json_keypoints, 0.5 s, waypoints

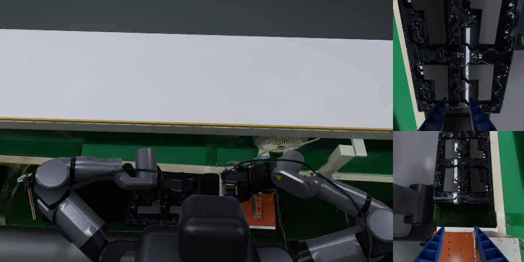R 251 -101 345, -6 58 -81, 100 4 -4, 39. L 256 179 242, 0 -1 -100, -100 -1 0, 28. Camera 8 10 1363, 42 1 -91, 5 -100 1
{"right": {"points": [257.7, -170.5, 441.9, 221.1, -101.9, 345.8, 280.4, -99.3, 343.4]}, "left": {"points": [255.7, 179.5, 362.1, 231.6, 178.7, 242.0, 280.1, 179.0, 242.1]}}

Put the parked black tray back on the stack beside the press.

{"done": true}
